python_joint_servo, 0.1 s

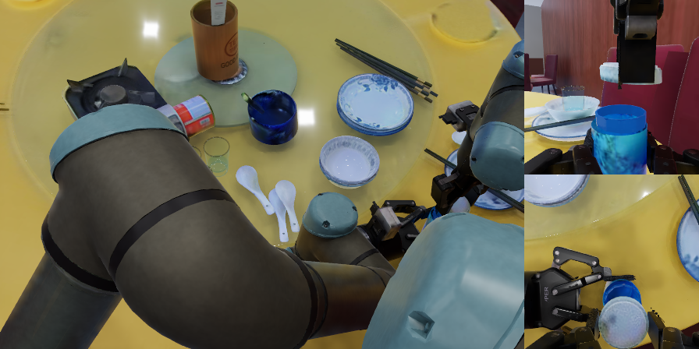R joints 62 -86 113 -117 -90 -228, 484 -348 144, 0 1 -100, 36 -93 -1, 50. L joints 33 -50 100 -43 -259 2, 493 -348 68, 37 -92 -12, -93 -37 0, 47. Camera -5 1 881, 60 -2 -80, -1 -100 2
right.servo_j([1.090, -1.496, 1.978, -2.049, -1.564, -3.983])
right.gripper.move(0.050)
left.servo_j([0.583, -0.875, 1.750, -0.754, -4.515, 0.040])
left.gripper.move(0.047)

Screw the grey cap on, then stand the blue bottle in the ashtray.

right.servo_j([1.094, -1.489, 1.972, -2.052, -1.564, -3.979])
right.gripper.move(0.010)
left.gripper.move(0.007)
